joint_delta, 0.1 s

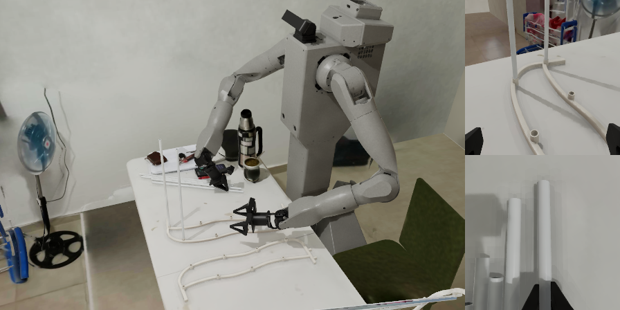R joints -44 -36 86 75 7 26 70, 407 -105 14, -50 28 -82, 51 86 -2, 8. L joints -14 44 -27 -94 33 -19 4, 490 221 115, 85 -51 -15, -51 -86 0, 89. Camera 1002 1540 1421, -29 -77 -56, -93 36 0

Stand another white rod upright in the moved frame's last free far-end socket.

R499495497511499492497492 L500500500500500500500501
